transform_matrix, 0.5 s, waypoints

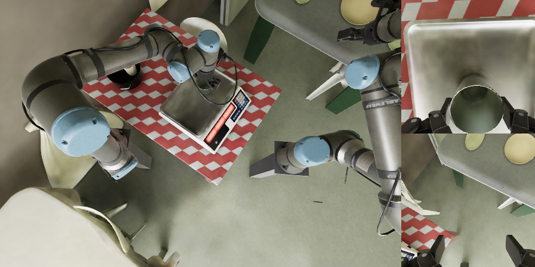R 369 -501 418, 46 -1 -89, -1 -100 0, 87. L 281 8 165, 0 0 -100, -51 -86 0, 69. Camera -200 -3 1112, 25 1 -97, 8 -100 1
right matrix: 0.890 -0.014 0.456 0.369 -0.011 -1.000 -0.008 -0.501 0.456 0.002 -0.890 0.418; gripper: 0.087
left matrix: 0.859 -0.512 0.003 0.281 -0.512 -0.859 0.000 0.008 0.003 -0.001 -1.000 0.165; gripper: 0.069

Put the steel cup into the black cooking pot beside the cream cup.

left matrix: 0.859 -0.512 0.003 0.288 -0.512 -0.859 0.000 0.056 0.003 -0.001 -1.000 0.213; gripper: 0.028
